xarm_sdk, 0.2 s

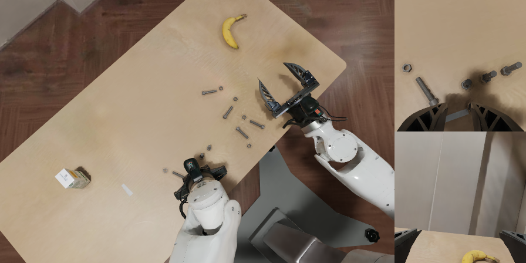R 504 -234 182, 99 -9 11, -10 -98 16, 79. L 466 103 85, 39 -15 -91, -26 -96 5, 21. Camera 409 138 892, 17 -15 -97, -69 -73 -1
right.set_servo_cartesian([503.6, -233.6, 182.5, 56.9, -78.7, 117.6])
right.set_gripper_position(850)
left.set_servo_cartesian([466.1, 102.9, 84.8, 176.8, -24.3, -13.7])
left.set_gripper_position(230)

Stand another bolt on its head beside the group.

left.set_servo_cartesian([484.2, 123.4, 78.1, 176.5, -16.1, 4.5])
left.set_gripper_position(229)
